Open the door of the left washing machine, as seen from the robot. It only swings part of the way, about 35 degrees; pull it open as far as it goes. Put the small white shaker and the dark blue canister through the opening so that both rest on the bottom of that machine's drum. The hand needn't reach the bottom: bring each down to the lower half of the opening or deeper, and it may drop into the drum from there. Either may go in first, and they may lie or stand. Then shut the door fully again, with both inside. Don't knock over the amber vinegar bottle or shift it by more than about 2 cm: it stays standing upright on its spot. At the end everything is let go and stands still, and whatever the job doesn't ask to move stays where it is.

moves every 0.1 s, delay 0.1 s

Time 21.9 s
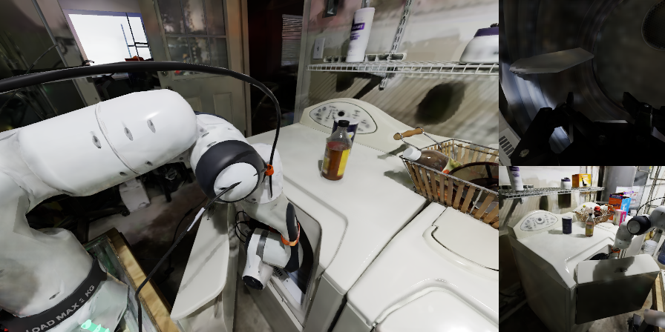C532 R529671398536522591593484467083e484540323

R498504497
R499503497
R500501498
hold
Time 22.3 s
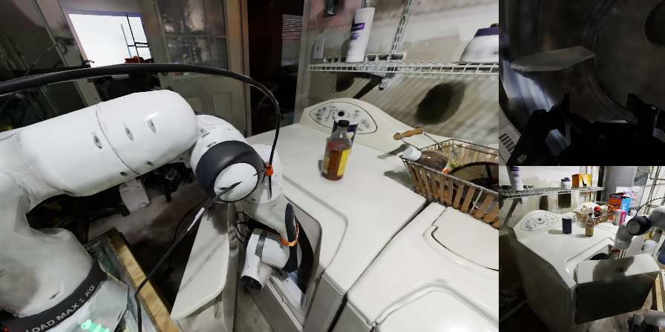C532 R528672397537523590593484467089e484540323

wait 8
R498496496499499501500
R496493491497499502500
R491484479494499505500
R487475469492498508500
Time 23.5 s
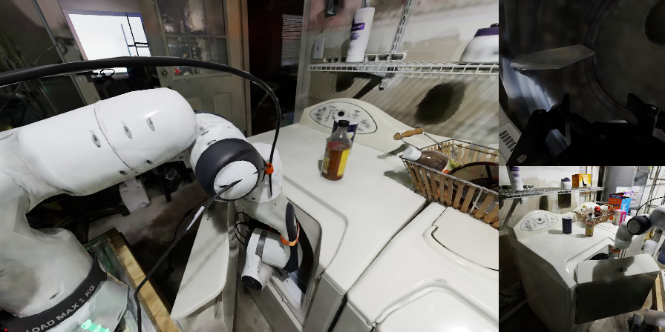C532 R528672396536525590593483467089e484538323

R483465458490498511500
R481458451489497513500
R479454445488497515500
R478453443488497517500
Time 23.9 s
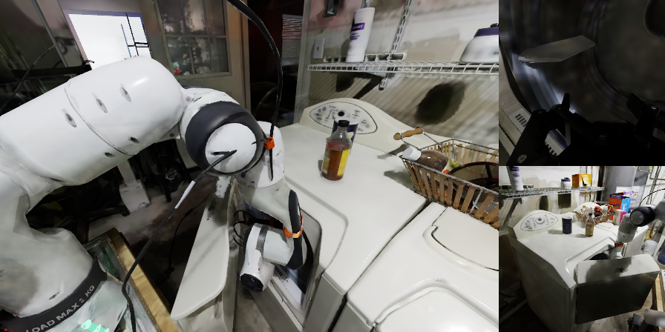C532 R526666385533538587594487470089e483524321

R479454443489497518500
R479455444490496518500
R482455445491496518500
R484455447492496518500
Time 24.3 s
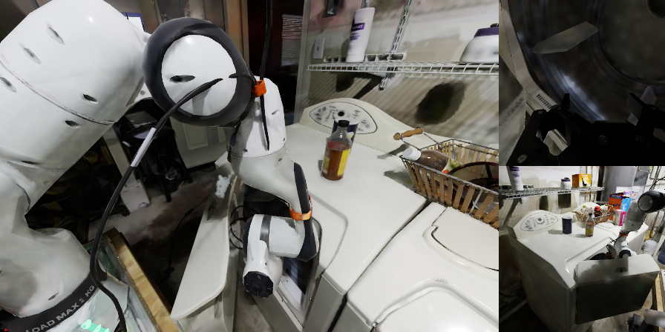C532 R522655367523553581597498474089e479505316

R487450453494496516500
R488446458496496514500
R489440467497497512500
R488436473498497511500
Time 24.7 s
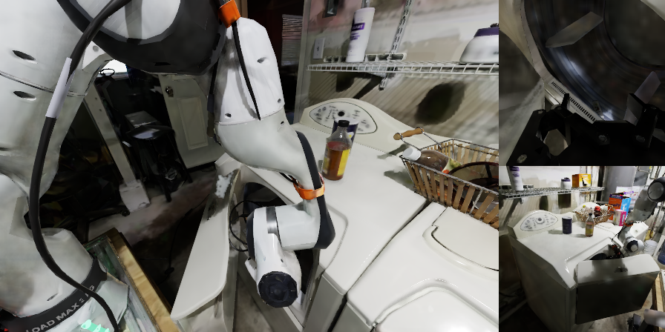C532 R521642353512562578597510478089e472491311

R488432482498497509500
R489430488498497507500
R490429496498498505500
R490428501498498504500
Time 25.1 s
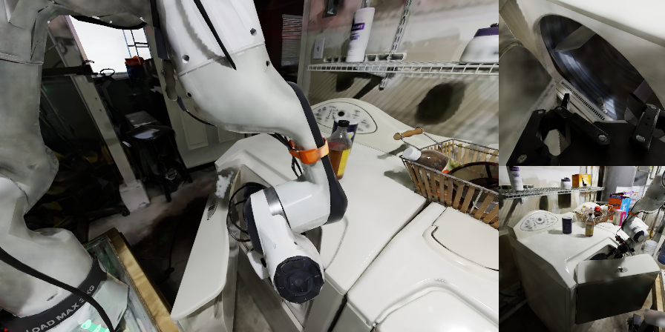C532 R520623347506564577597516480089e462477305

R490427507498498503500
R491427512498498503500
R493425518497499502500
R495424523497499501500
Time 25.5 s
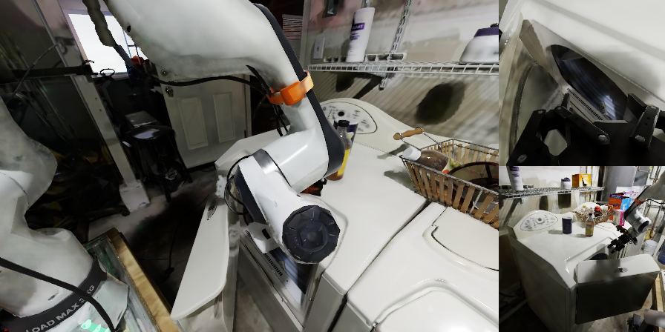C532 R520603349504565576597517481089e446466301

R498422530497499501500
R501422535496499500500
R506426541495500500500
R512429546495501499500
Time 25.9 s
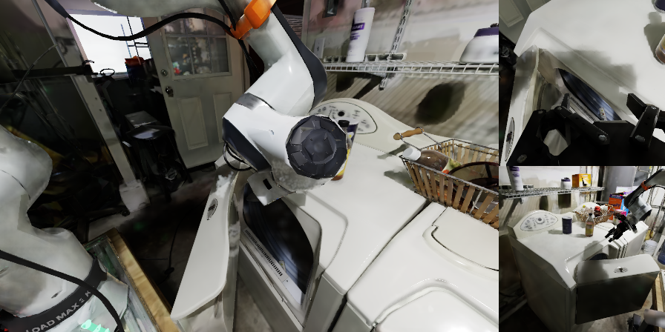C532 R521579358504567575597515481089e431459297

R520435552495501499500
R526440555494502499500
R534450556493502499500
R540458556493503499500
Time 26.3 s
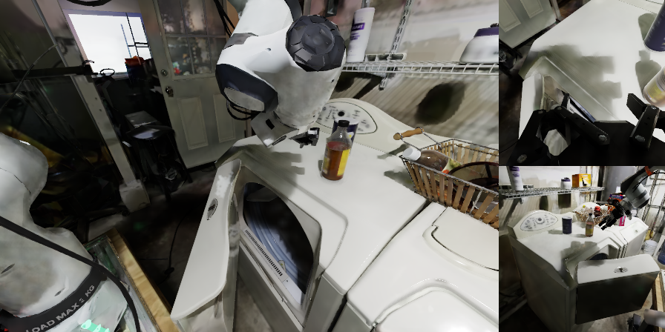C532 R526558373507569572597512479089e422457295

R547470554493504499500
R553480553492504500500
R560492549492505501500
R565500546491506501500
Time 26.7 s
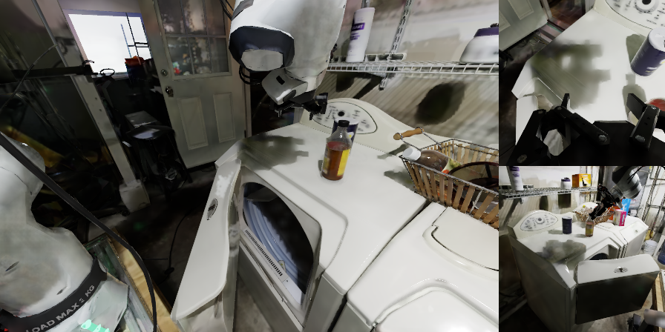C532 R536544388512572568596507475089e426458299

R571509540491507501500
R574515535491507501500
R576522527491508501500
R578527520491509501500
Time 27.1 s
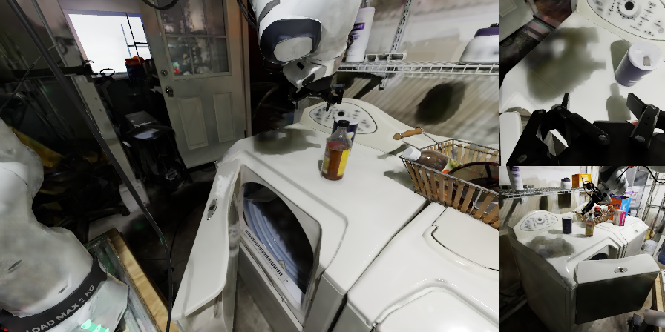C532 R552543398517577561595504468089e438463308

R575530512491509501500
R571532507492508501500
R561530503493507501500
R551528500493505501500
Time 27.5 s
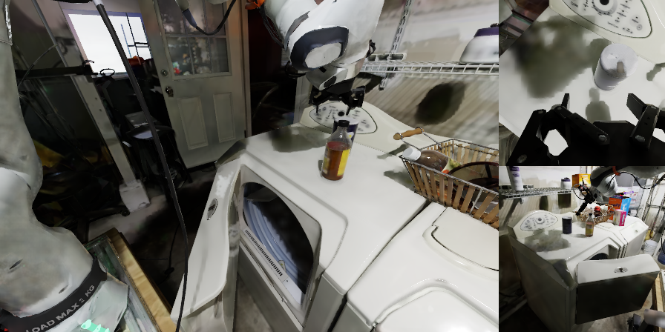C532 R570548400523581554591501459089e450471316

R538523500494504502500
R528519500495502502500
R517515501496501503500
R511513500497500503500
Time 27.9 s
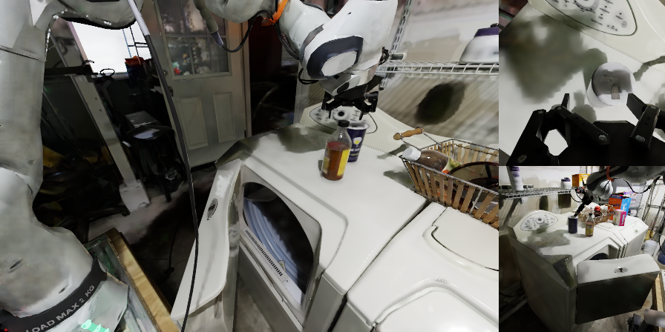C532 R580552400527582551589499455089e456477319

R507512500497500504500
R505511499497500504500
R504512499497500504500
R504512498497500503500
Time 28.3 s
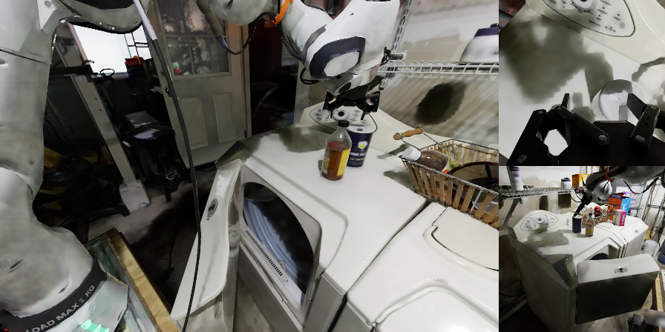C532 R581553400527582551589499455089e457479320

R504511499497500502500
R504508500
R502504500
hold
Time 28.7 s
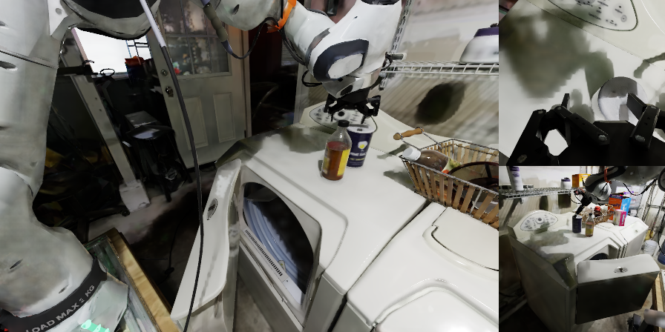C532 R582556400525584548589500455089e459481321

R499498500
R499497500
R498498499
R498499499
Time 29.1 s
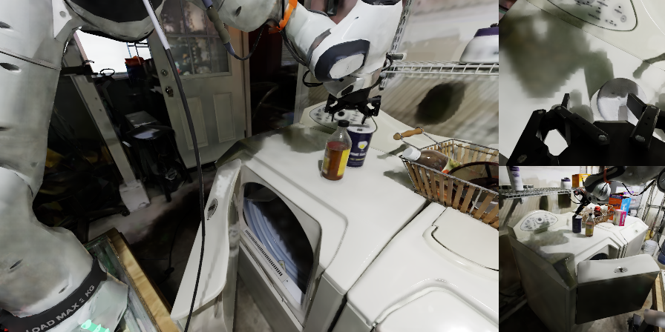C532 R583556400525584548589500455089e460481321

R498500499
R498500499
R498500499
R498500499
R498500499
R499498497498500502500
R500496496496501503500
R505490490491503506500
R510485485487505507500
